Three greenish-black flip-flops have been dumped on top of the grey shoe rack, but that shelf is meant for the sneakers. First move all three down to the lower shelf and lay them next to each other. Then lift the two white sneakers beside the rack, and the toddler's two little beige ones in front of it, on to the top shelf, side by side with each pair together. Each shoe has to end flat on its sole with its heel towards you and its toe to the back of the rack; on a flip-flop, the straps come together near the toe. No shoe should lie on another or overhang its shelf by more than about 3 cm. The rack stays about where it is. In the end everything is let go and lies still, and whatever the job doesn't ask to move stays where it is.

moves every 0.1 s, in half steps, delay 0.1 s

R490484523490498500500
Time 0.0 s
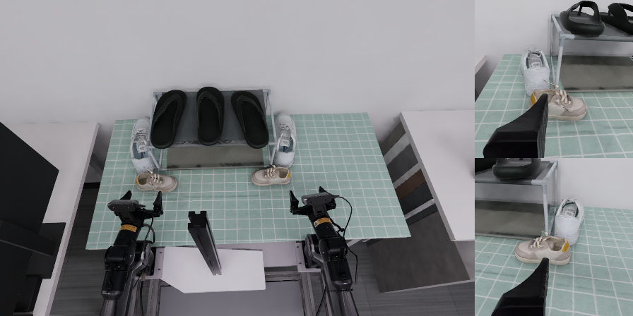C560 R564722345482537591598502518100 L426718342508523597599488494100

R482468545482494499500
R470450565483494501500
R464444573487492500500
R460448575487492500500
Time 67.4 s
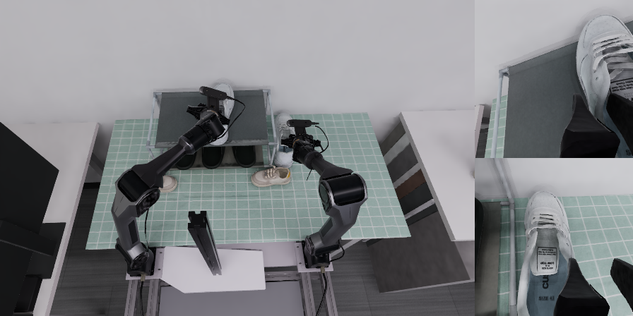C560 R567730406514570570599491489042 L477692411489560579595530491031

L502504499
L498490488
L498476478
L495458465
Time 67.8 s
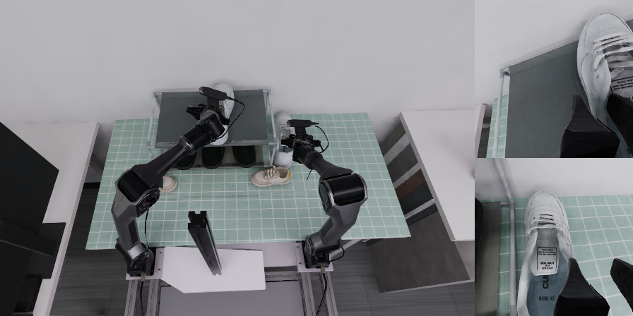C560 R567730406514570570599491489042 L477692410488560579595531491031

L495444455
L477434446502498490500
L461430442505494483500
L450446440505492478524
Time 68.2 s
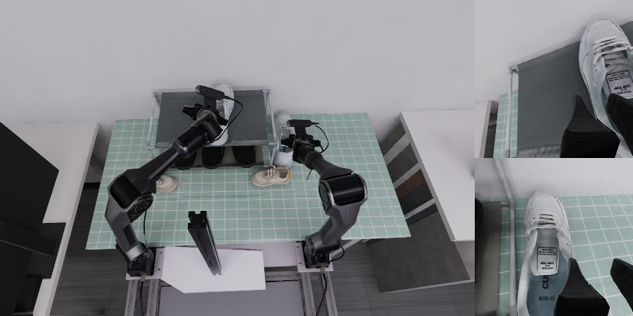C560 R567730406514570570599491489042 L475683403489560580595530491031

L448466442504490476524
L451482442504492476536
L455484444504492476525
L455484444506494475532
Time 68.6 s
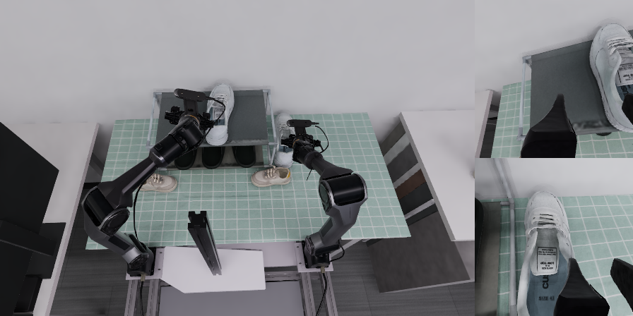C560 R567730406514570570599491489042 L465676392491558581598519498072

L459482446508494475522
L473488460507496479511
L478490466506498482500
L480492472506498485500
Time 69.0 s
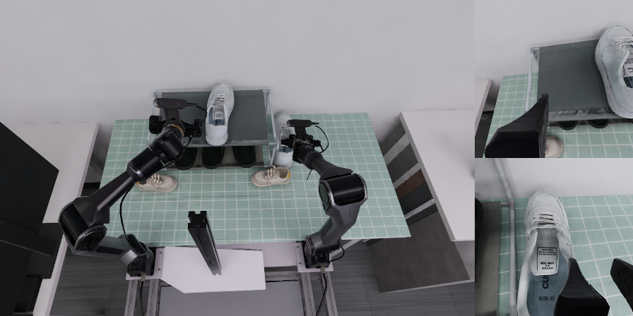C560 R567730406514570570599491489042 L458673384493557582600509502098

L482494474504498486500
L485494478504498489500
L491494482504500489500
L493496485502500490500
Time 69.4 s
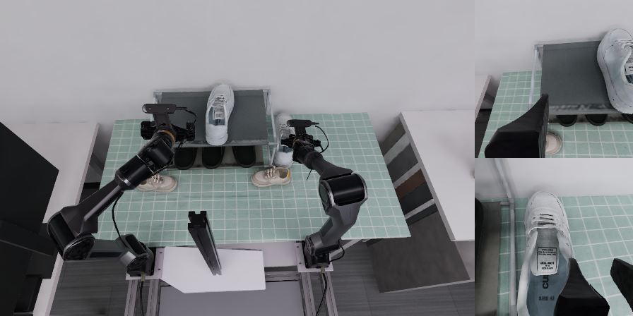C560 R567730406514570570599491489042 L453672379495555583600503504098

L494498489504500492500
L497498490504500492500
L497498490502500493500
L497496490502500493500
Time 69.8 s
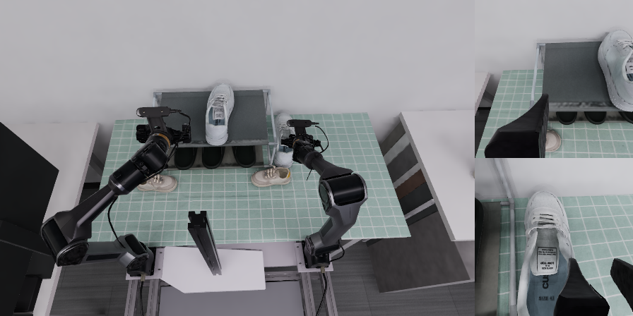C560 R567730406514570570599491489042 L451671376496554584600500505098

L498496494502500493500
hold
L504502499
L506502501
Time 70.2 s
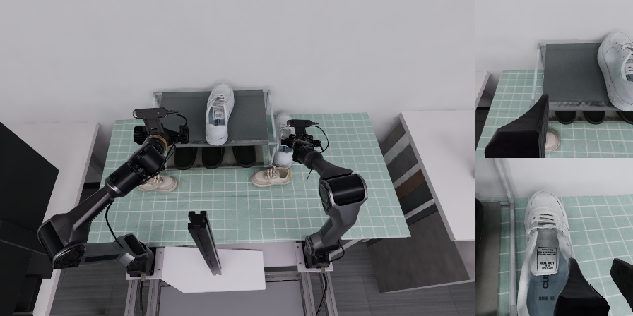C560 R567730406514570570599491489042 L450670375496553584600498506098

L506502501
L506500501
L504500502
hold
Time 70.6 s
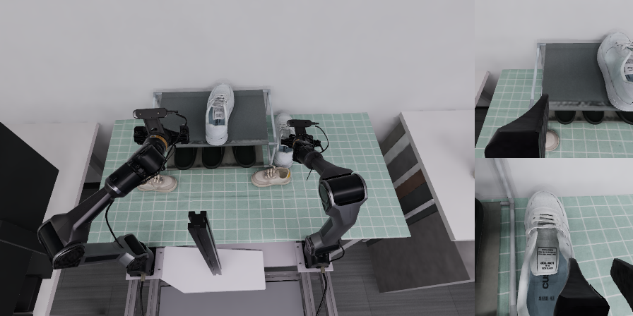C560 R567730406514570570599491489042 L450670375497553585600497506098

hold
hold
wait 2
R495514507
R490526513
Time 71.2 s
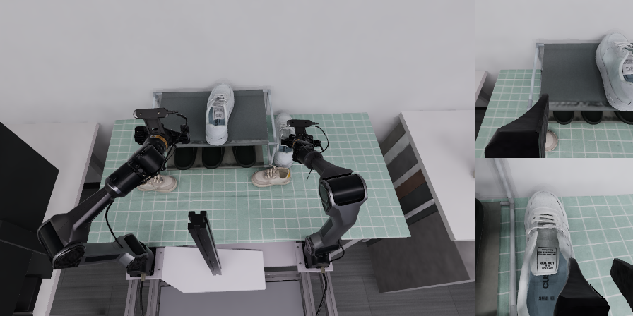C560 R568730406515570570599491488042 L451670375498553585600496505098

R487536518
R482538519501500502500
R482532519
R483534517
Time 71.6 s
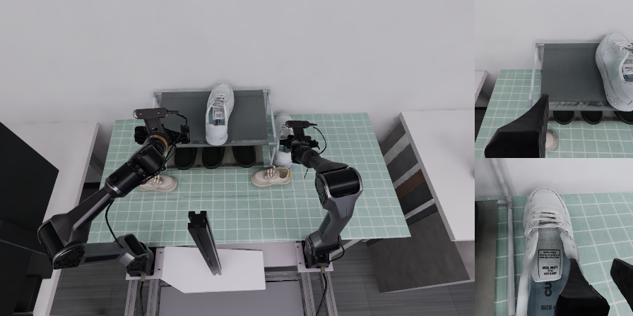C560 R567735409515569571599492487041 L451670375498553585600496505098

R485540510
R488544504
R496534501
R504516502
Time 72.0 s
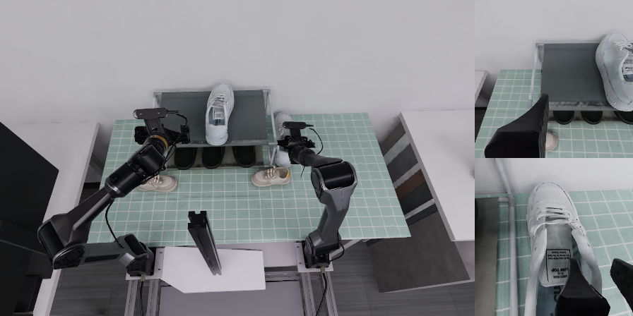C560 R565740411514570570599492488041 L451670375498553585600496505098

R503508500500500500460
R504506499500500500460
R505504496499500498474
R497506497498500501491
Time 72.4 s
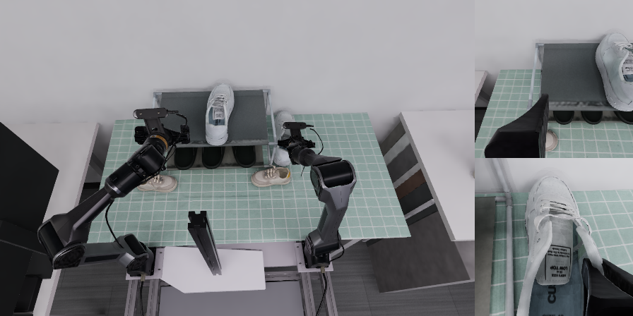C560 R567741412515569570599491487008 L451670375498553585600496505098

R491506495498498501493
R488506494500498503493
R491506495500498503493
R495492497
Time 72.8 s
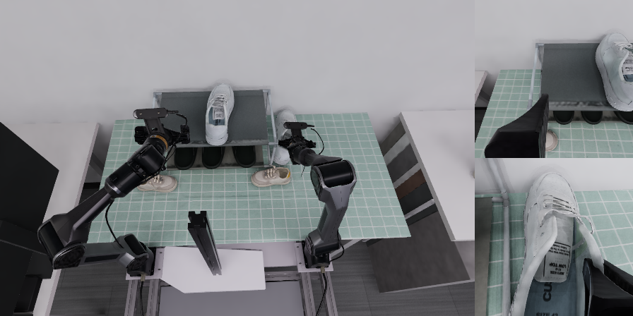C560 R567741412516569570599491487007 L451670375498553585600496505098

R499480498
R503460500
R505442503
R503448507
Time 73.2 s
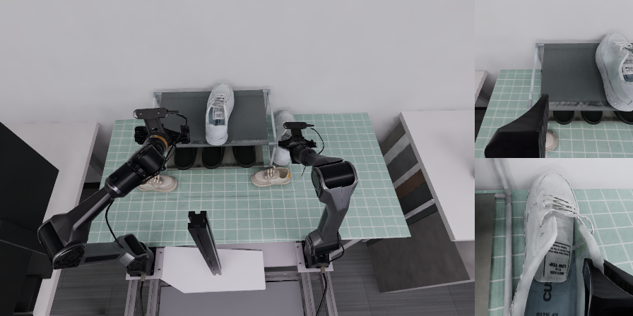C560 R567741411514571569599490489007 L451670375498553585600496505098

R507454512506504501493
R508460514508504501493
R508460514510504500493
R510462512510504500493
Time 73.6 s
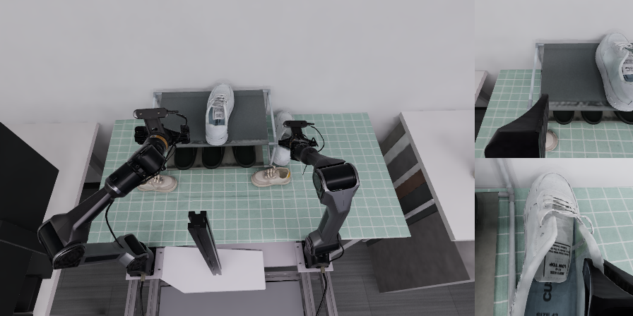C560 R566739410513573567599491490007 L451670375498553585600496505098

R510462512510504500493
R510466512510504500493
R506478508504504499493
R505490503
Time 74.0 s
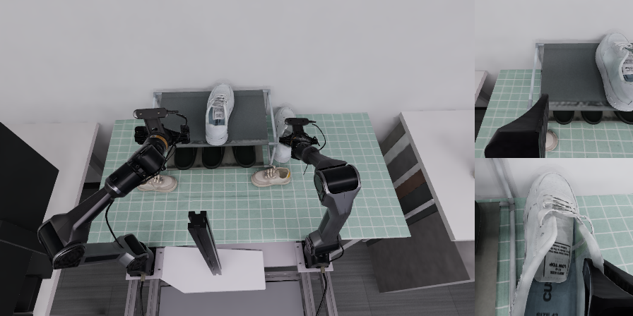C560 R567735412513571569599492489007 L451670375498553585600496505098

hold
hold
hold
hold
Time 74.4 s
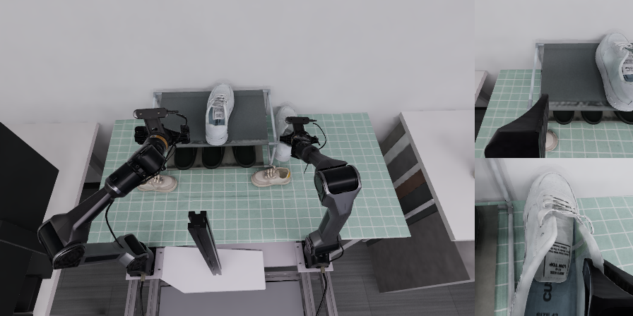C560 R567734412515570570599491488007 L451670375498553585600496505098

R513462484504500492493
R529424469505502483493
R523388468507500477493
R510374474505498478493
R493368485505496481493
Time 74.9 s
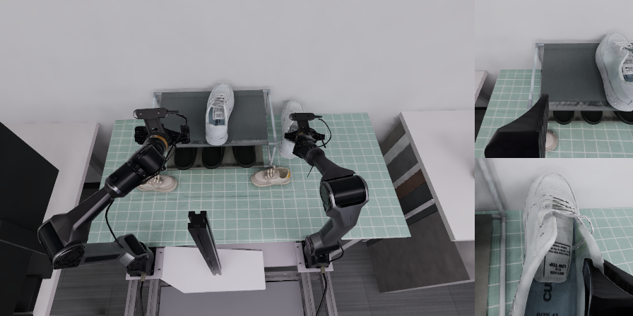C560 R572720409522566572597483486007 L451670375498553585600496505098

R479364493505492483493
R468364498502488486493
R459366500500486487493
R439402500497484490493
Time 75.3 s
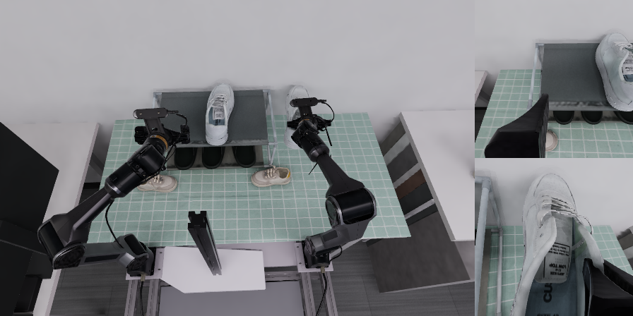C560 R571700408528562574596475486007 L451670375498553585600496505098

R422436501495482494494
R410460503495482497494
R434482507496486498494
R429496511496488498494
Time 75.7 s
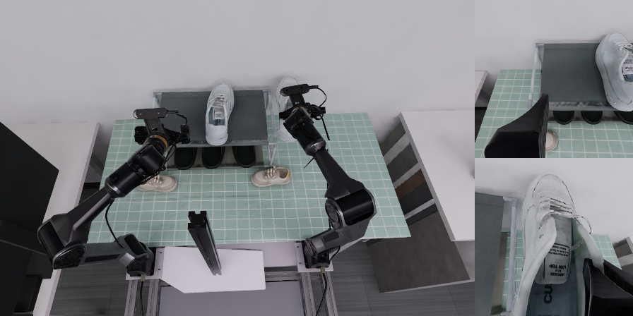C560 R561685407525563574595471493006 L451670375498553585600496505098

R420504513494488499494
R408506513494486499494
R422506511498486501494
R422508511498488501494
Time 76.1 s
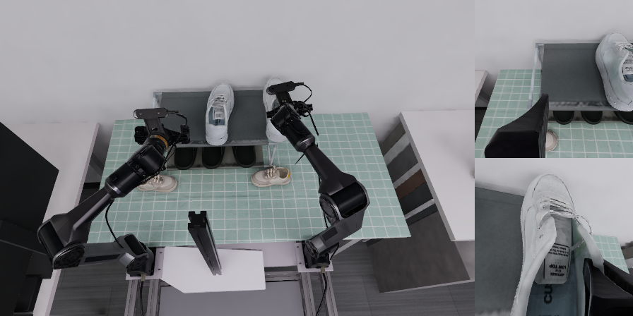C560 R550684407521566572596471499006 L451670375498553585600496505098

R419512511498488501494
R416512511498488501494
R423512510498488501494
R438518512501492502494
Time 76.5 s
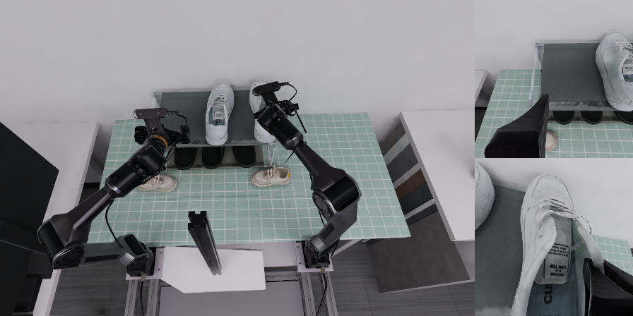C560 R537685407516568572596471506006 L451670375498553585600496505098

R449522513501494502494
R460524514
R467518516503494500494
R470512517504494499494
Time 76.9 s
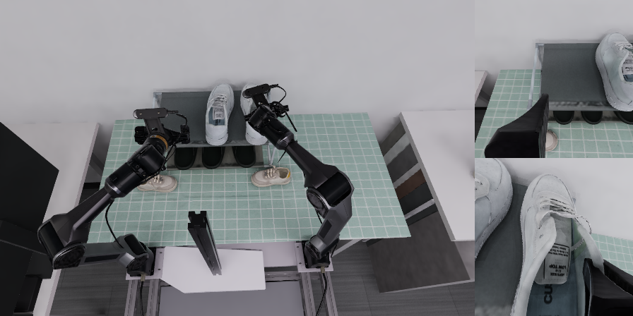C560 R531689407514570570596472508006 L451670375498553585600496505098

R473508517504494499494
R477508516506494501494
R480512516506494501494
R483514517507494499494
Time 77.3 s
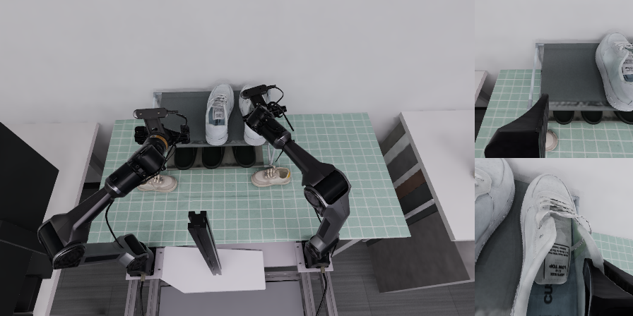C560 R530691408514570570596472508006 L451670375498553585600496505098

R483518517507494499494
R483516514504494499494
R482510512504494499494
R482508512504494499494
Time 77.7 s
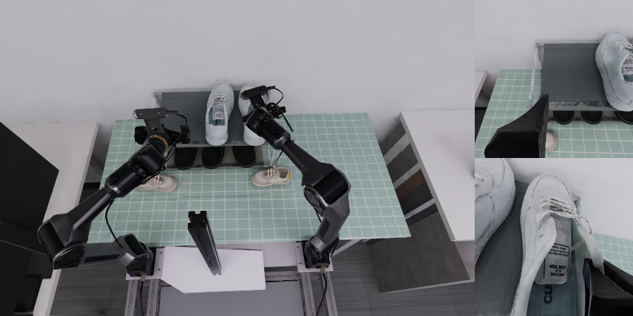C560 R529692409514570570596472508006 L451670375498553585600496505098

R483508511504494499494
R483508511504494499494
R483508511504494499494
R486506508504494499494
R491506505
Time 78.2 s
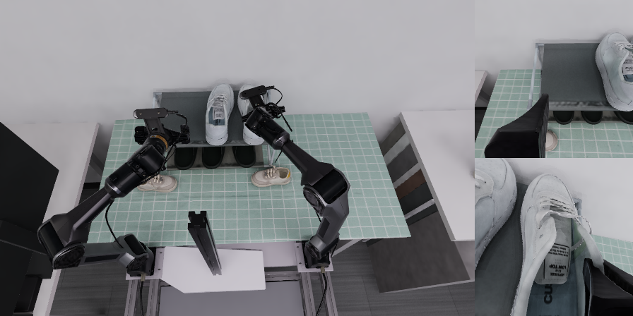C560 R529692410514569571596472509006 L451670375498553585600496505098

R494504502
R497502500
hold
hold
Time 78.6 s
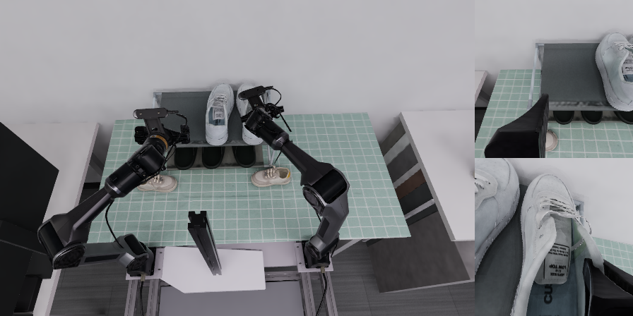C560 R528693410513568573595472510006 L451670375498553585600496505098

R499502498497500500526
R499502498498500501526
R500502500499502498518
R505508496
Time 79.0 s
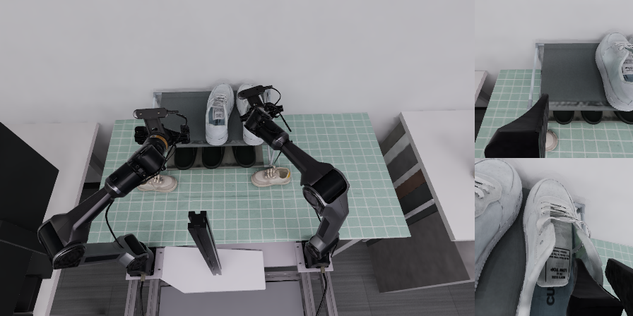C560 R527692411511567573595472511029 L451670375498553585600496505098

R507508497
R507508497
R507508497
R506492488
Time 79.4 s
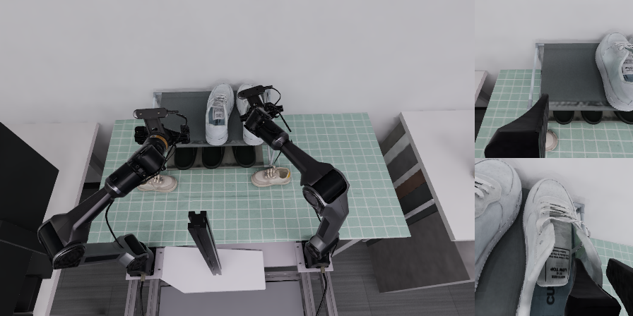C560 R527692411512567573596472510031 L451670375498553585600496505098

R505476478
R505454465
R505436455
R526438459493486498500
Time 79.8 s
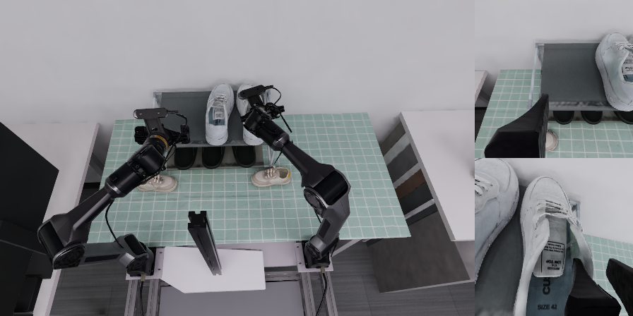C560 R528688407514568572595471509031 L451670375498553585600496505098

R548450467486474496500
R561474474481464492500
R565492479478460489500
R551516477480454488511
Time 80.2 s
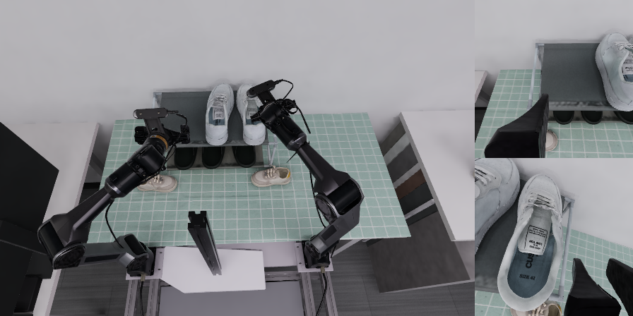C560 R534681402508572569593470521031 L451670375498553585600496505098

R538534474478452489511
R524550473480452491516
R516558472480452491511
R510566471481454492516
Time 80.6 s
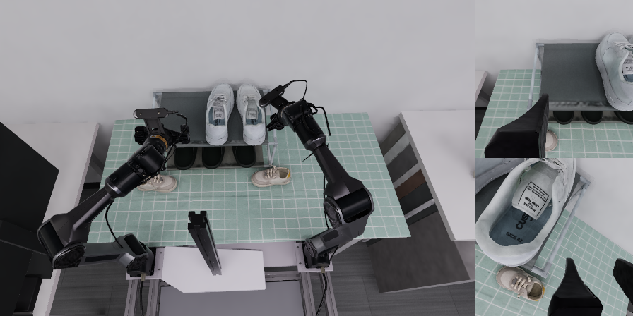C560 R543687397497582557581469550050 L451670375498553585600496505098

R507570471479454493511
R505572471481454495515
R505574471481454495511
R505576471482454497515
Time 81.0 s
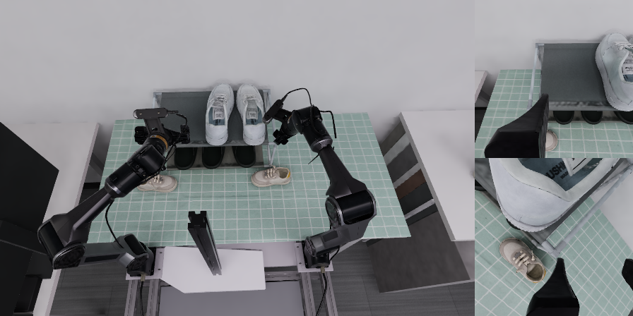C560 R546699391488590543563473573070 L451670375498553585600496505098

R505578471482454497511
R503554482489470499505
R503558482489470499505
R507566479486468498505
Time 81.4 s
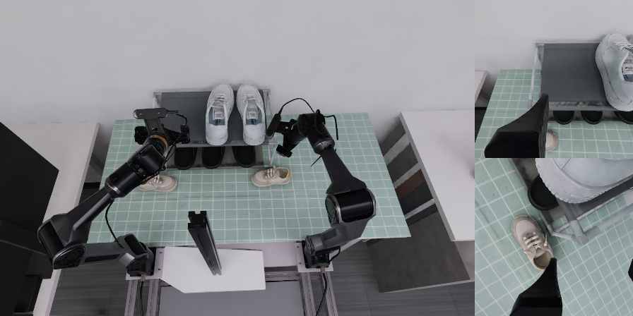C560 R547709387483594531545480587083 L451670375498553585600496505098

R505556483489472499500
R507562479487470500500
R508568475486468501500
R507556479488474502500
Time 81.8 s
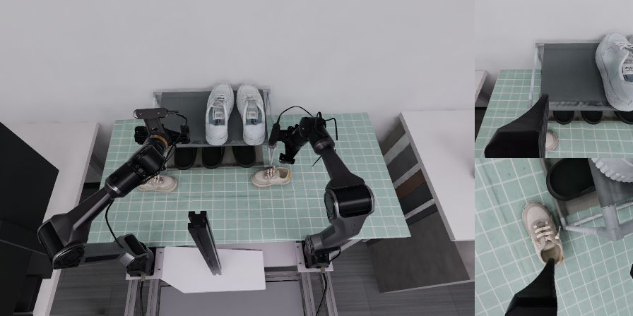C560 R549719382480596519528487595087 L451670375498553585600496505098

R508558478488474502500
R509556480488474502500
R509560480488472502500
R509554482488476502500
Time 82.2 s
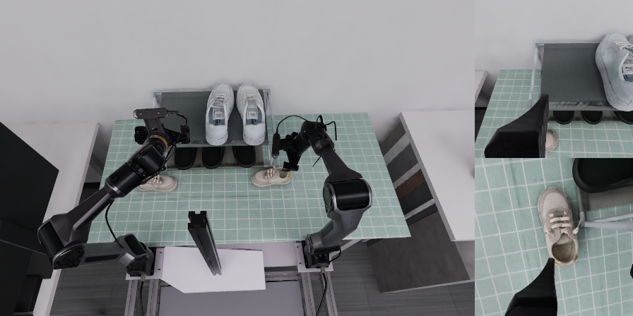C560 R550727379479597510514493599087 L451670375498553585600496505099

R506544485491482502500
R504536489493486503500
R504530492494490502500
R504526492494492502500
